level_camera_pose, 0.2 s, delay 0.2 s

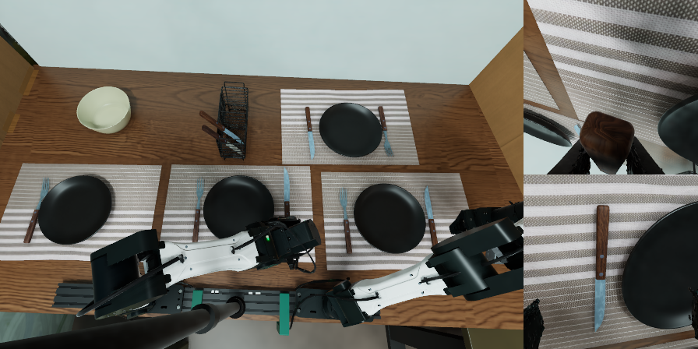R 529 716 148, -17 99 -1, -98 -17 -6, 85. L 77 779 181, 26 81 53, -96 30 1, 15. Camera 861, 1 92 38, 100 -1 0
R632679287483599499402483494085 L519695295526581553404530501015

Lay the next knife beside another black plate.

R632679287483598499402483494085 L520702295520584551403522501000
